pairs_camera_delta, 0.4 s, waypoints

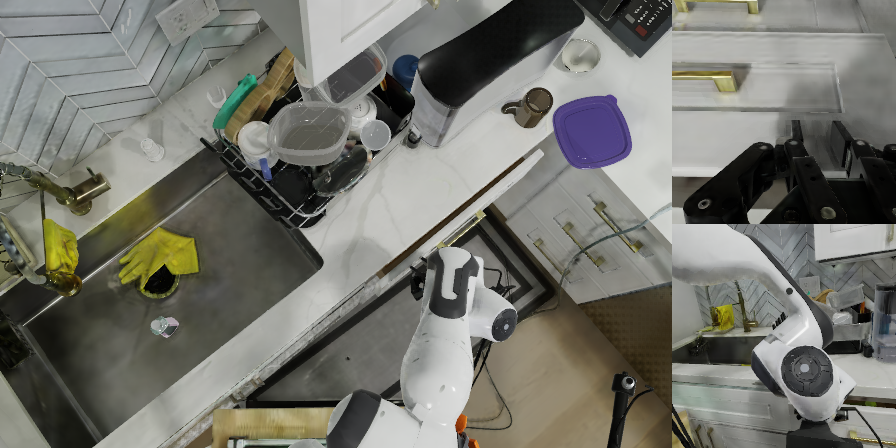R 201 101 1493, -34 -28 90, -79 60 -11, 30. Camera 1642, 0 -21 -98

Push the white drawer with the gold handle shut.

position x=-22 y=-24 z=+6 rotation rx=+2.3 ry=-3.2 rz=-0.3 grip=-1
